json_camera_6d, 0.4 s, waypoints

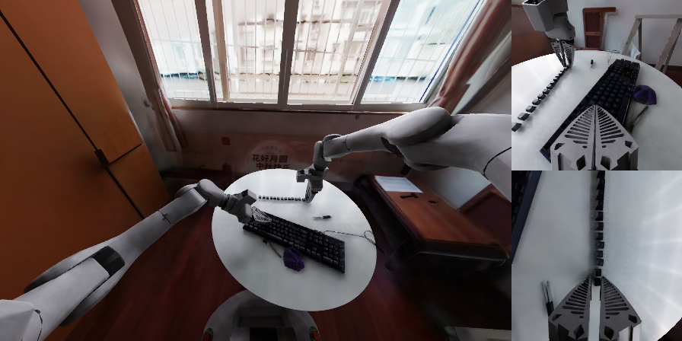R 302 167 831, 1 77 64, 6 -64 77, 21. L 59 239 685, 77 48 43, 9 58 -81, 0. Base. Camera 633, 0 -82 -57
{"right": {"position": [0.302, 0.167, 0.831], "rotation": [-0.998, -0.036, 0.055, 0.065, -0.636, 0.769], "gripper": 0.021}, "left": {"position": [0.059, 0.239, 0.685], "rotation": [0.632, -0.662, -0.401, 0.092, 0.579, -0.810], "gripper": 0.000}, "base": [0.000, 0.000, 0.000]}

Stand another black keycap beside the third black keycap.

{"right": {"position": [0.302, 0.164, 0.831], "rotation": [-0.998, -0.037, 0.056, 0.067, -0.639, 0.766], "gripper": 0.021}, "left": {"position": [0.057, 0.243, 0.687], "rotation": [0.639, -0.663, -0.390, 0.096, 0.571, -0.815], "gripper": 0.000}, "base": [0.000, 0.000, 0.000]}
